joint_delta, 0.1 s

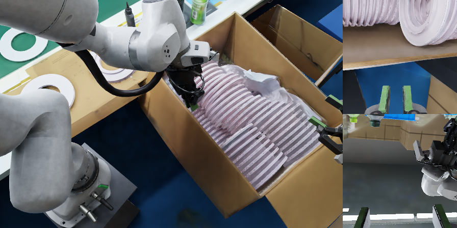R joints -12 18 2 -131 85 88 26, 504 -123 256, 9 100 0, -99 9 -14, 71. L joints -43 -14 34 -158 -27 142 25, 362 173 136, -7 -41 -91, -16 -90 41, 18. Camera 35 -7 863, 33 26 -91, 62 -78 0

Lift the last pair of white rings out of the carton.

R500500500500500500500501 L443587503567406489544501
